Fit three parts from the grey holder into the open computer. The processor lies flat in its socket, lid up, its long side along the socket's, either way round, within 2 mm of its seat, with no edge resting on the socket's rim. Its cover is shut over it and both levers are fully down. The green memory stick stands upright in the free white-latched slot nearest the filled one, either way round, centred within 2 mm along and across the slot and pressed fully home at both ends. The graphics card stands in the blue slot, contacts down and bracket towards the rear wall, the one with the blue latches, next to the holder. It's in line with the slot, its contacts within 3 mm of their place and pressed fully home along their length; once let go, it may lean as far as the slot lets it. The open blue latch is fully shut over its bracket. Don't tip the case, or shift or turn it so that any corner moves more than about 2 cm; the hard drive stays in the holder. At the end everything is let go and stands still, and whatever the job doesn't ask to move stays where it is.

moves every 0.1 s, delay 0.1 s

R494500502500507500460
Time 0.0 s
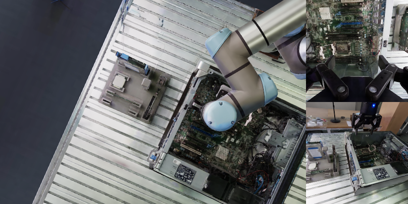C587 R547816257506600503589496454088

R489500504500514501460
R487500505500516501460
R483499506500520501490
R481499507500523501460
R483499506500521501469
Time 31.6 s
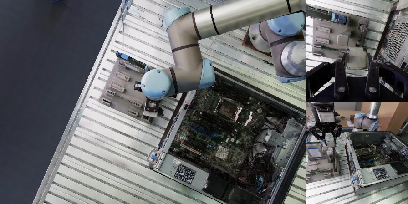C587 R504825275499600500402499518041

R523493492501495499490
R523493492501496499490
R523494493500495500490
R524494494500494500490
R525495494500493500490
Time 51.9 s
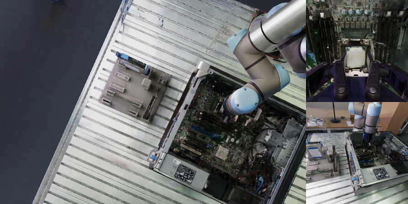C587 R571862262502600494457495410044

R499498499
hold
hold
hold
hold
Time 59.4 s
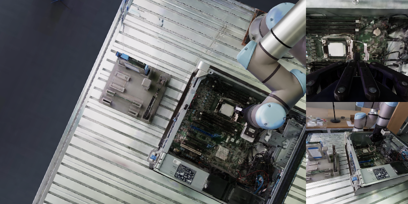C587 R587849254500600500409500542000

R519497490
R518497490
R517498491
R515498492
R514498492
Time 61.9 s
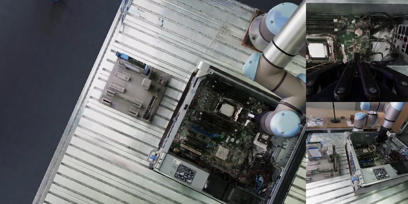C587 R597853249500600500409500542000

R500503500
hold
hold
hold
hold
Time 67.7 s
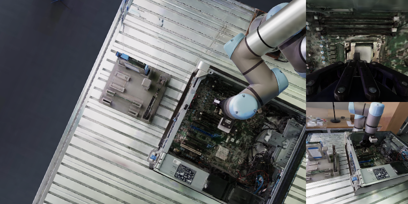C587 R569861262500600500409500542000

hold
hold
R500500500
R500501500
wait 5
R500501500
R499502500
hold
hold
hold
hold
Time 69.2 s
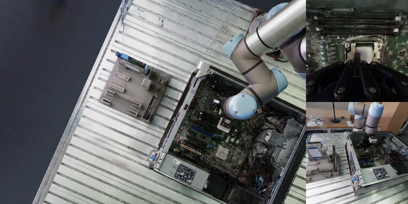C587 R569862262500600500409500542000

hold
R500501500
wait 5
R500501500
R500502500
hold
hold
hold
hold
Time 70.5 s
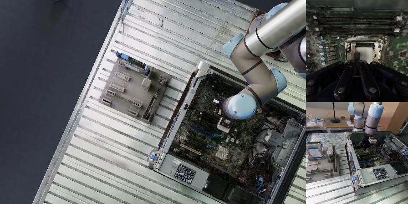C587 R569863262500600500409500542000

hold
R500501500
R500502500
hold
hold
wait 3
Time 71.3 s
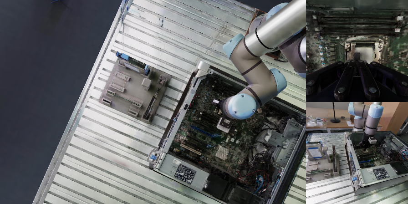C587 R568863262500600500409500542000

hold
R500502500
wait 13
R503501500
R504501500
R505500499
R506500499
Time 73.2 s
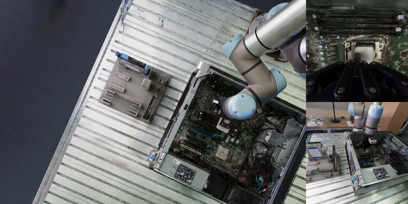C587 R568864262499600500409500542000

R507500498
R506500498
R505499498
R504499498
R504498498
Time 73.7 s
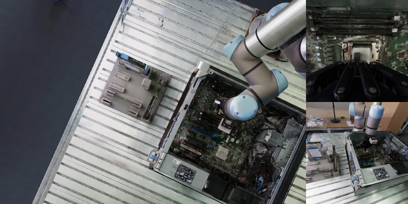C587 R570864261500600500409500542000

R504498498
R504498498
R504498498
R504498497
R503498498
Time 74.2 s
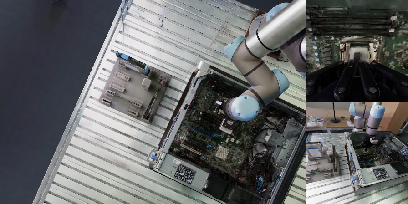C587 R571864261500600500409500542000

R503499498
R502500498
hold
hold
hold
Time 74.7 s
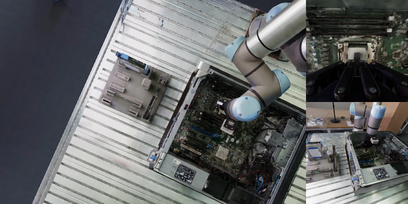C587 R572864260500600500409500542000

hold
hold
R500500500
R500501500
hold
hold
hold
hold
hold
hold
R500501500
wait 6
R500501500
hold
hold
hold
hold
hold
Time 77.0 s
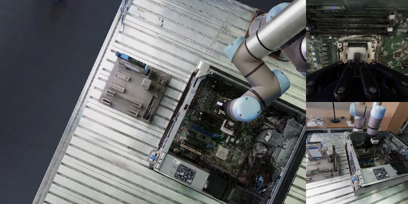C587 R572864260500600500409500542000

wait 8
R501501501
R501502501
R501502501
R501502501
R501502501
R501502501
R501502501
R501502501
R501502501
R501502501
R501502501
R501502501
R501502501
R501502501
R501502501
R501500501
R501499501
R501497501
R501496501
R497492504
R492489505
R487486507
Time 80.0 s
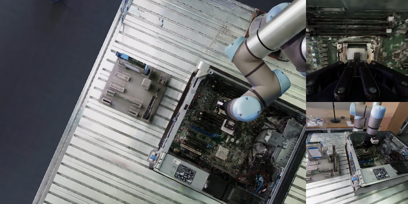C587 R572863261500600500409500542000

R485484509
R484484510
R483483510
R483483510
R486486508
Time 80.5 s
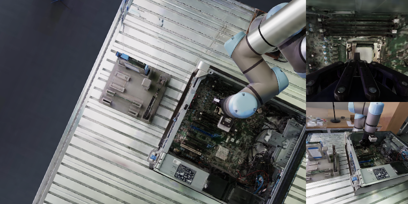C587 R567859264500600500409500542000

R486487509
R486488511
R484488513
R483488514
R483488515
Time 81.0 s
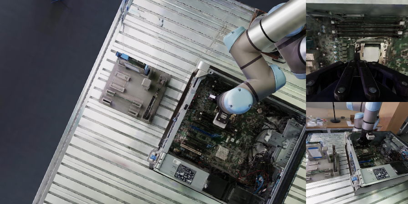C587 R563856267500600500409500542000

R483489515
R483489515
R484490514
R492491515
R499493516
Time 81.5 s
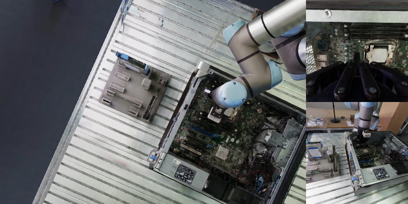C587 R559853271500600500409500542000

R506494517
R512496518
R512497516
R515497509
R517497502
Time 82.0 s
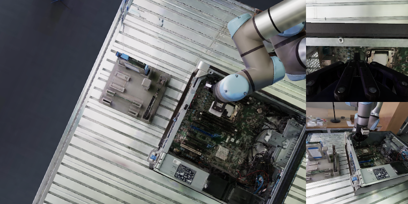C587 R561851276500600500409500542000

R515498499
R517499495
R518500493
R516501494
R517503493
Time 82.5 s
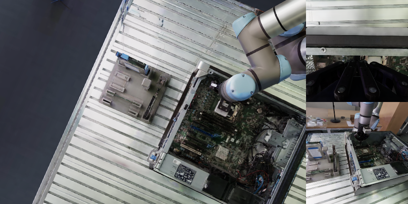C587 R566851275500600500409500542000

R518505492
R515505493
R515507493
R515508493
R513508494
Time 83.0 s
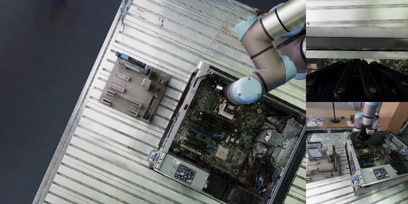C587 R571853273500600500409500542000

R513510494
R512510495
R511511495
R509510496
R507510496
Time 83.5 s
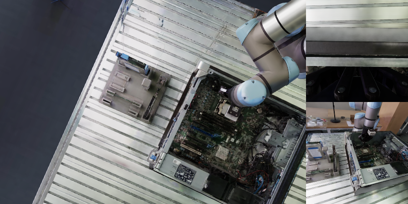C587 R574856271500600500409500542000

R506509497
R505509497
R505509498
R505509498
R504507498
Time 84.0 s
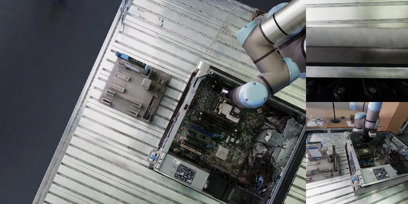C587 R576859270500600500409500542000

R503506499
R502506499
R502506499
R502506499
R502505499
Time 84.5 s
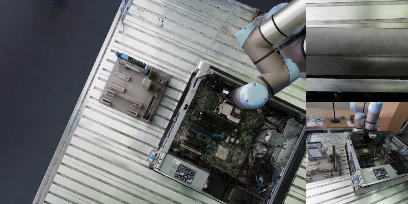C587 R577860270500600500409500542000

R502505499
R501504499
R501504500
R501504500
R501504500
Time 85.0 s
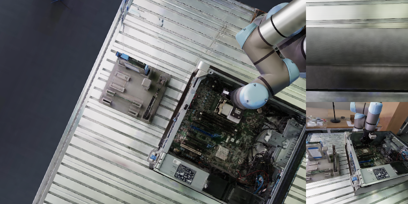C587 R577862270500600500409500542000

R501504500
R501504499
R501504499
R501504499
R501504500
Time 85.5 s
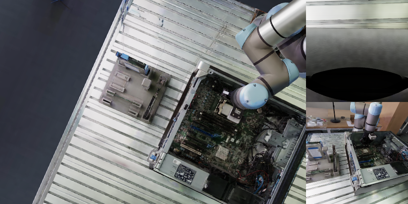C587 R577863270500600500409500542000

R501504500
R500503500
hold
hold
hold
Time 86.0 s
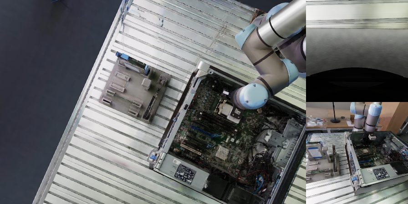C587 R577864270500600500409500542000

hold
hold
hold
R500500500
hold
hold
hold
hold
R500501500
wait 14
R501501501
R501502501
R501502501
R501502501
R501502501
R501502500
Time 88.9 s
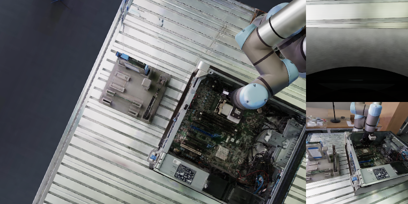C587 R577864270500600500409500542000

hold
hold
R501502501
R501502501
R501502501
R501502501
R501502501
R501502500
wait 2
R501502501
R501502500
R501500500
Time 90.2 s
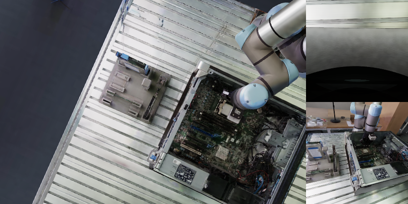C587 R577864270500600500409500542000

R501499500
R501497500
R500496500
R497492496
R494488493
R493484489
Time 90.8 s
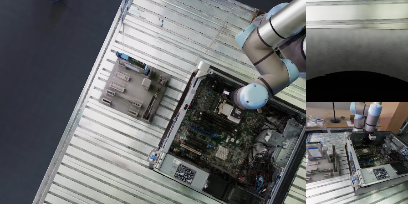C587 R578863270500600500409500542000

R491482487
R491481486
R491480485
R491480485
R492484488
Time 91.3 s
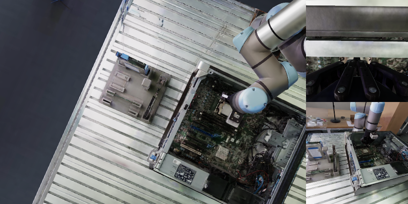C587 R575858266500600500409500542000

R491487486
R490490485
R489491482
R488492480
R488492479
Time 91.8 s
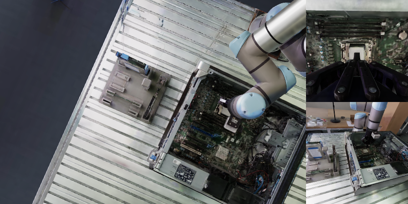C587 R572855261500600500409500542000

R488493479
R488493479
R488493479
R488498482
R487503485
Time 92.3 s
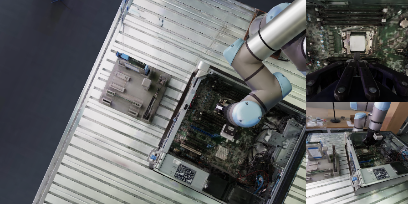C587 R569853255500600500409500542000

R487508487
R488510489
R489511493
R491511496
R492511499
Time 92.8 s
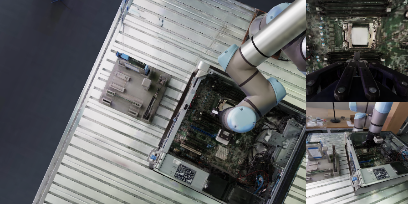C587 R566856252500600500409500542000

R493511500
R495509501
R496509502
R497508502
R497508501
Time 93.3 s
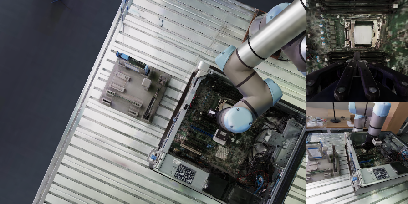C587 R564859252500600500409500542000

R497508501
R498507501
R498507501
R498506501
R498506501
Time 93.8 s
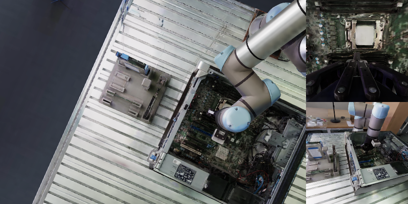C587 R563861253500600500409500542000

R499504501
R499504501
R499504500
R499504500
R499504500
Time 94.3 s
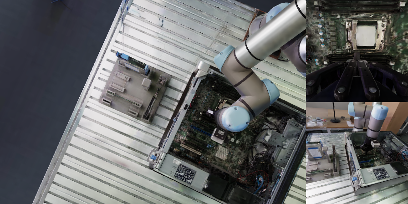C587 R563862253500600500409500542000

R499503500
R499503500
R499503501
R499504501
R499504501
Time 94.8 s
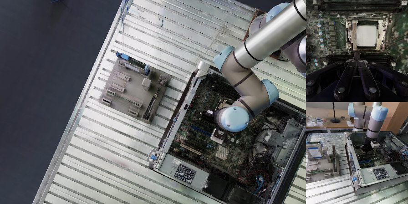C587 R563863253500600500409500542000

R499504500
R499504500
R500503500
hold
hold
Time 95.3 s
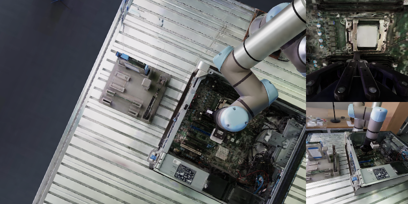C587 R563864253500600500409500542000

hold
hold
hold
hold
R499501500
hold
hold
hold
hold
hold
R500501500
hold
hold
hold
hold
R501501501
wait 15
R501499501
R501498501
R501497501
R501494501
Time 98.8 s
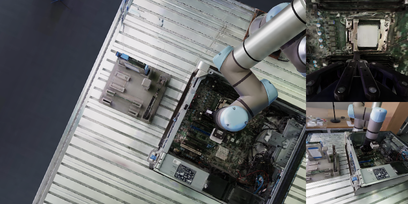C587 R563865253500600500409500542000

R500490500
R499490499
R499492499
R499494499
R499496499
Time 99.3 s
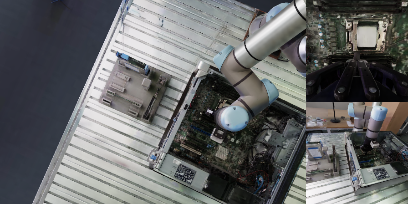C587 R563863253500600500409500542000

R499497499
R499498499
R499498499
hold
hold
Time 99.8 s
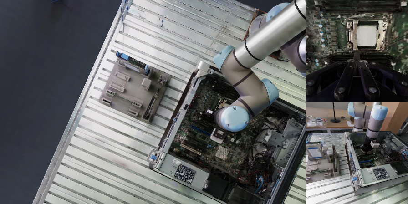C587 R563862253500600500409500542000

R500494500500500500522
R499488500500500500522
R499483501500500500522
R498479501500500500522
R498478501500500500511
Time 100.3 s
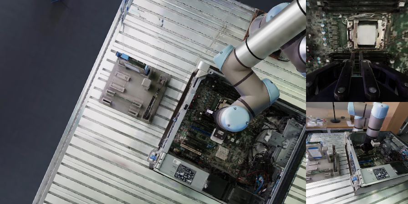C587 R563859253500600500409500542022

R498477501
R498476501
R497477501
R496477502
R494477502
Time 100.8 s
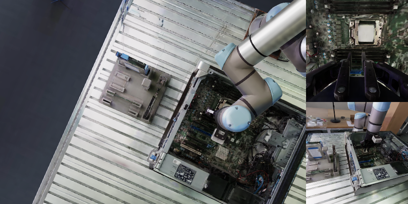C587 R562852253500600500409500542022

R493477502
R492477502
R491477502
R491478503
R491478503
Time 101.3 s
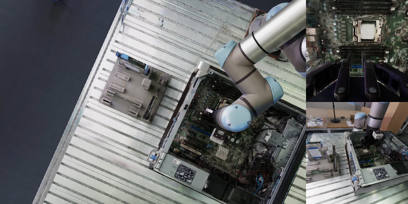C587 R559844254500600500409500542022

R491478503
R491478503
R490478503
R490478503
R489478503
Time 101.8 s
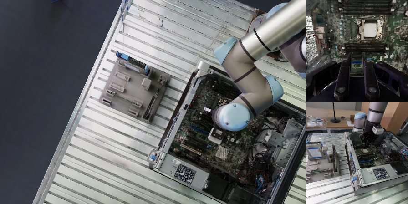C587 R557838254500600500409500542022

R489479502
R489479502
R489479502
R489479503
R487480503
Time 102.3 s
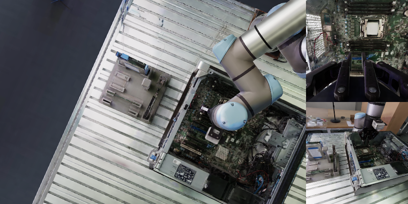C587 R554831255500600500409500542022

R485481503500498500500
R484483503500496500500
R482484503500495500500
R482485503500495500500
R483487503500495500500
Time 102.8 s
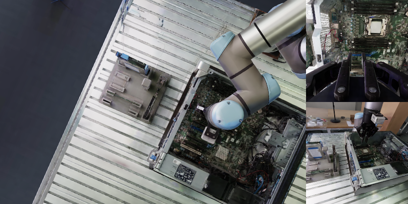C587 R549826255500600500408500539022

R482489503500492499500
R480491503500488499500
R478492503500484499500
R481494503500485500500
R480496503500485500500
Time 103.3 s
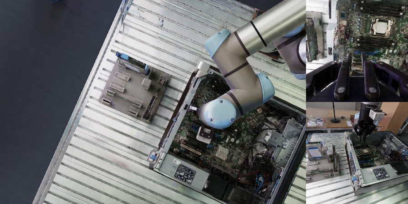C587 R543822256500600500404500527022

R480498503500484500500
R478499503500484500500
R479500503501484500500
R478501503501484500500
R477501503500484500500
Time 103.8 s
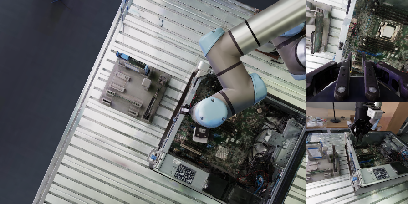C587 R537821257500600500401500513022

R476501503500483500500
R476501503500484500500
R475501503500484500500
R475502502500483499500
R475502503500483499500
